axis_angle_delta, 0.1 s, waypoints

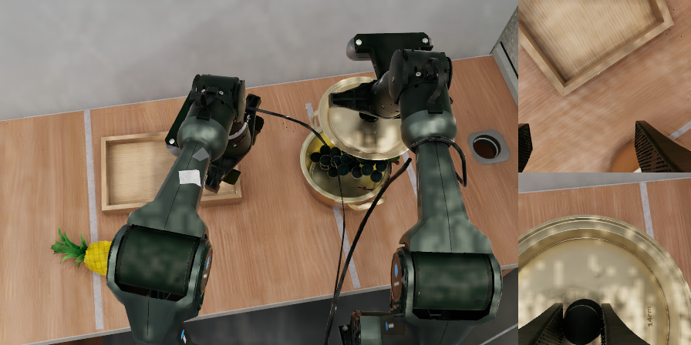R 334 -197 211, 39 2 -92, -8 -100 -5, 23. L 313 25 135, 9 -10 -99, 84 -53 13, 69. Camera -127 55 973, 44 -7 -90, -15 -99 0

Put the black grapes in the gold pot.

right position: 0.4 4.6 -0.5; rotation: 0.09 0.58 0.81 2.3; gripper: 0.1
left position: -0.2 4.8 0.7; rotation: 0.58 -0.55 -0.60 6.6; gripper: 7.4
